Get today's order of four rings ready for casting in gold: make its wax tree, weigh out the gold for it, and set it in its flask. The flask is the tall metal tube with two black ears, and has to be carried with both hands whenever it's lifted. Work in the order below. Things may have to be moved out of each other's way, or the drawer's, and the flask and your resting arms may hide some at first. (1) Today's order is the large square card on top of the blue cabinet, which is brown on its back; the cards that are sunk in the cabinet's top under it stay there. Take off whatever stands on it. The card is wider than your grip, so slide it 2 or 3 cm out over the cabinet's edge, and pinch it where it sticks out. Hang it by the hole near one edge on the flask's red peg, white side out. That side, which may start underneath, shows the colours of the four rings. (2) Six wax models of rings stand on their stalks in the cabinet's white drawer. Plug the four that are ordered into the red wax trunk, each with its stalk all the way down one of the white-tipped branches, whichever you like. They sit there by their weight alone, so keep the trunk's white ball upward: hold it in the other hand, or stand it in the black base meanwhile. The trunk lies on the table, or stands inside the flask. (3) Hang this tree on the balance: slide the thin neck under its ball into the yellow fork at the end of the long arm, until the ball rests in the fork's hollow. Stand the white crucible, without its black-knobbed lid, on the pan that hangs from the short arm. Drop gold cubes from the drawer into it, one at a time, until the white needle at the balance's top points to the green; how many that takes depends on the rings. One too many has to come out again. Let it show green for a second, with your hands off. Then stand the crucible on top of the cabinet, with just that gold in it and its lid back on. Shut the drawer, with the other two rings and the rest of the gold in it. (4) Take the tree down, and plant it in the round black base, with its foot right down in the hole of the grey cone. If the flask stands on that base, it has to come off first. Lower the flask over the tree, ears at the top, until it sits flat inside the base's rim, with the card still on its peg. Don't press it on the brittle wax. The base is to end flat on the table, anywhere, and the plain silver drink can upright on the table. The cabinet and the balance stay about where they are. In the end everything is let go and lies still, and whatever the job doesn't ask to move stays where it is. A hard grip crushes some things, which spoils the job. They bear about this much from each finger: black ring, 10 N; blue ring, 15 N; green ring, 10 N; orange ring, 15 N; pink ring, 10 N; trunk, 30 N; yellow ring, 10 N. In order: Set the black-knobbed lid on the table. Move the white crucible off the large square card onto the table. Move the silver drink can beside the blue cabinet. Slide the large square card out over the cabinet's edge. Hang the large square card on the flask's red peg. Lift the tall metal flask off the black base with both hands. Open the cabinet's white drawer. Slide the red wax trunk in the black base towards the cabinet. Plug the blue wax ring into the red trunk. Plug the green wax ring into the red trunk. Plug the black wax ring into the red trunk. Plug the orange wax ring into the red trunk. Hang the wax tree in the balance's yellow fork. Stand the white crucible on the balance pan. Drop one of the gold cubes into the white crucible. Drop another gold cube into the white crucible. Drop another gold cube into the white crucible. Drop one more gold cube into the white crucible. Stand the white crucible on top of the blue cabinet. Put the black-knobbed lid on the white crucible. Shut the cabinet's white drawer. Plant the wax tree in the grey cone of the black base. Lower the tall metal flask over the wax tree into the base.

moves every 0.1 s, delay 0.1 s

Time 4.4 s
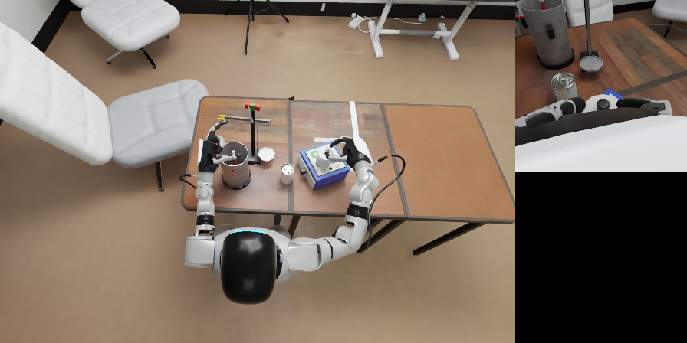C561 R568718397420548536540498592035e570709311 L478696393588457520462459583104e457733311

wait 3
R497506502500499499500
R495512504500500498500
R494516505
R494517504500500498500
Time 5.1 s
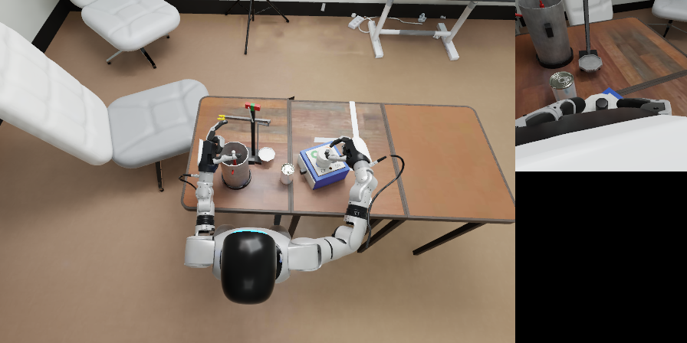C561 R568719397420548536540498592035e570709312 L478696393588457520462459583104e457733311

R496511503
R497506501
R497505501
R495505501
